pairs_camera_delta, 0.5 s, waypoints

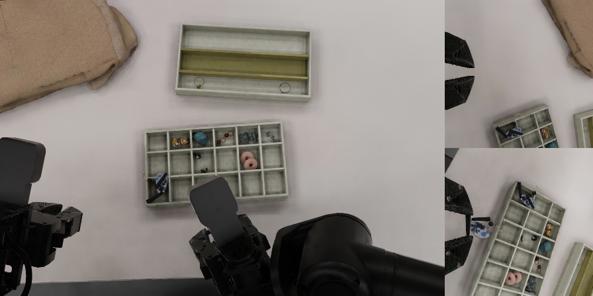R -8 124 887, -20 -14 97, 90 -42 12, 30. L -236 95 863, 8 -10 99, 98 21 -6, 13. Camera 943, 0 -26 -97

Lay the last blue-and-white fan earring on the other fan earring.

R: position x=-47 y=-39 z=-6 rotation rx=+0.1 ry=-4.3 rz=-17.5 grip=-10 | L: position x=+0 y=+0 z=+0 grip=+1
